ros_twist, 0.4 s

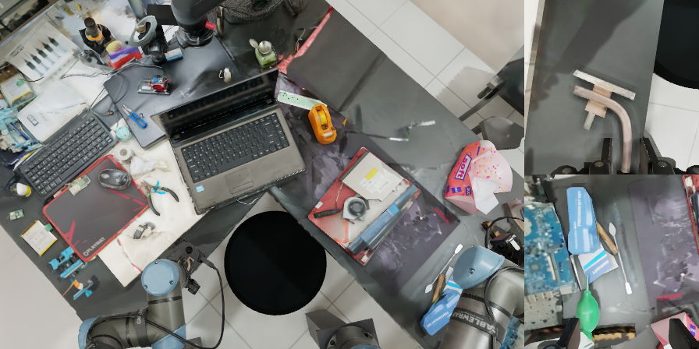R 170 -619 274, 0 0 -100, 93 37 0, 76. L 303 136 7, 0 0 -100, -72 -70 0, 26. Camera 277 -89 1241, 21 -5 -98, -21 -98 0

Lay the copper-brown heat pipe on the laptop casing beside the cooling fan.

right_twist: {linear: {x: 0.000, y: 0.000, z: 0.000}, angular: {x: 0.00, y: 0.00, z: 0.00}}
right_gripper: {position: 0.075}
left_twist: {linear: {x: -0.001, y: 0.000, z: -0.001}, angular: {x: 0.00, y: 0.00, z: 0.00}}
left_gripper: {position: 0.000}
